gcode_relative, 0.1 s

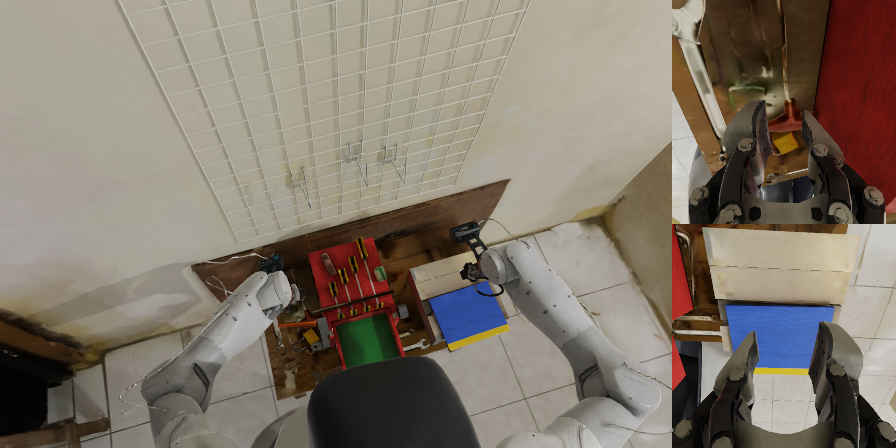R 478 -305 225, 25 9 -96, 34 -94 0, 46. L 443 168 80, 20 -19 -96, 29 -92 25, 27. Camera 54 43 1481, 41 1 -91, 0 -100 -1

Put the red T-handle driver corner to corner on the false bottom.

T2 G91 G1 X0.3 Y-0.3 Z-2.8 A0.1 B0.4 C0.3 S26.1
